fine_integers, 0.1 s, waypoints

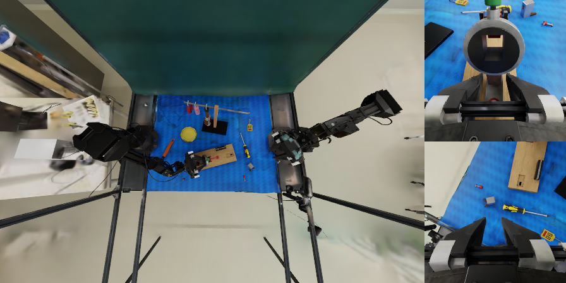R -101 -281 237, -30 44 -85, 89 46 -7, 25. L -134 58 61, 26 -83 -50, -96 -29 -1, 34. Camera -158 7 802, 20 0 -98, 1 -100 0
-10095,-28120,23731,-13800,-22198,-3076,2537,-13427,5796,6102,18511,-13724,10770,3434

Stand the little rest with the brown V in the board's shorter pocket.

-10073,-28131,23718,-13833,-22177,-3181,2564,-14095,7911,7408,18468,-13841,10645,3536
